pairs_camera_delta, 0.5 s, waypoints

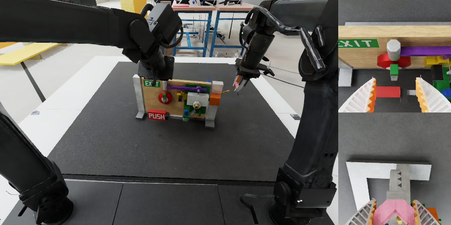R 262 -101 582, -13 71 69, -16 68 -72, 29. L -27 -124 517, 13 10 99, 98 11 -14, 31. Camera 487, 0 -76 -65

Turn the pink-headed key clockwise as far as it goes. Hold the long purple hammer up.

R: position x=-4 y=+9 z=+6 rotation rx=-3.5 ry=+0.1 rz=+1.5 grip=-15 | L: position x=+0 y=+0 z=+0 rotation rx=-0.1 ry=+0.0 rz=+0.1 grip=+1
